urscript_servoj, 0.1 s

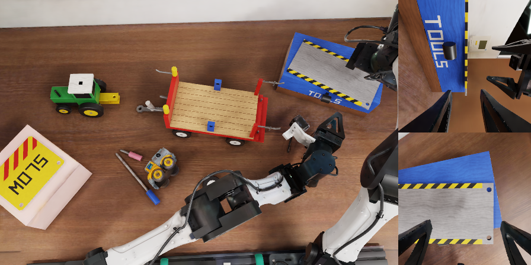R joints -19 117 108 -57 5 12, 458 -427 171, 35 -20 -91, -54 -84 -2, 85. L joints -68 159 111 48 -35 -90, 356 -346 96, 85 -53 0, 1 0 100, 36. Camera 23 28 898, 36 -2 -93, -4 -100 0
servoj([-0.3354, 2.0410, 1.8807, -0.9930, 0.0792, 0.2177]) # right
rq_move(37) # right
servoj([-1.1853, 2.7676, 1.9296, 0.8425, -0.6069, -1.5662]) # left
rq_move(162) # left

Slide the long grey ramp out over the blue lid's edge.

servoj([-0.2911, 2.1976, 2.0538, -0.9952, 0.1050, 0.2585]) # right
